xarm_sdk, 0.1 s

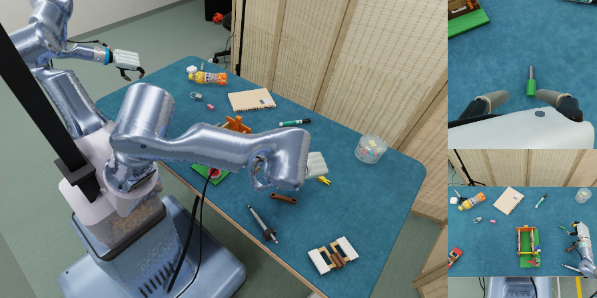R 481 -319 74, 31 56 -76, 89 -46 3, 34, tips -6 68 134, -4 125 141, -12 86 85, -30 85 81, -49 91 78. L 341 481 142, 11 13 -98, 89 -46 4, 33, tips -8 67 135, -6 123 142, 5 86 86, 23 87 81, 41 93 79. Camera -130 -521 780, 49 47 -73, 68 -73 0
right.set_servo_cartesian([480.7, -318.8, 73.9, 178.0, -40.2, 64.0])
right.set_gripper_position(291)
right.move_thumb(-5.7, 68.3, 134.0)
right.move_index(-4.3, 124.8, 141.1)
right.move_middle(-12.1, 86.0, 85.1)
right.move_ring(-30.1, 85.5, 80.6)
right.move_little(-49.2, 91.0, 77.9)
left.set_servo_cartesian([341.4, 480.9, 141.7, 177.7, -9.9, 62.8])
left.set_gripper_position(283)
left.move_thumb(-8.1, 66.8, 134.9)
left.move_index(-6.2, 123.2, 142.2)
left.move_middle(4.7, 86.0, 85.6)
left.move_ring(22.6, 87.0, 81.0)
left.move_little(41.2, 93.4, 78.5)

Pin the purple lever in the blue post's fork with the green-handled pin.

right.set_servo_cartesian([487.1, -321.2, 66.1, 178.7, -40.3, 61.6])
right.set_gripper_position(279)
right.move_index(-4.3, 124.7, 141.1)
right.move_middle(-12.1, 85.9, 85.2)
left.set_servo_cartesian([341.4, 480.9, 141.8, 177.7, -9.9, 62.8])
left.set_gripper_position(275)
left.move_thumb(-8.1, 66.6, 134.9)
left.move_index(-6.2, 122.8, 142.0)
left.move_ring(22.6, 87.0, 81.1)
